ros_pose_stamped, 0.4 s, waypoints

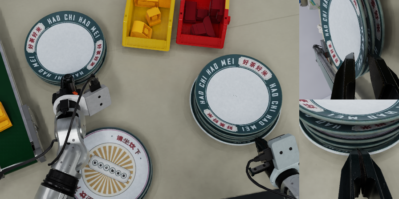R 289 -265 50, 85 24 -47, 28 -96 0, 0. L 469 135 58, 86 6 -51, -51 -7 -86, 17. Camera 79 -9 914, 36 -3 -93, -10 -100 0
right_pose: {position: {x: 0.2889, y: -0.2650, z: 0.0504}, orientation: {x: -0.850, y: -0.123, z: -0.508, w: 0.071}}
right_gripper: {position: 0.0000}
left_pose: {position: {x: 0.4687, y: 0.1354, z: 0.0579}, orientation: {x: -0.645, y: 0.583, z: -0.344, w: 0.356}}
left_gripper: {position: 0.0167}

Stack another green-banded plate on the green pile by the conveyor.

right_pose: {position: {x: 0.2880, y: -0.2639, z: 0.0475}, orientation: {x: -0.853, y: -0.119, z: -0.503, w: 0.076}}
right_gripper: {position: 0.0001}
left_pose: {position: {x: 0.4416, y: 0.1304, z: 0.0673}, orientation: {x: -0.641, y: 0.587, z: -0.346, w: 0.353}}
left_gripper: {position: 0.0162}
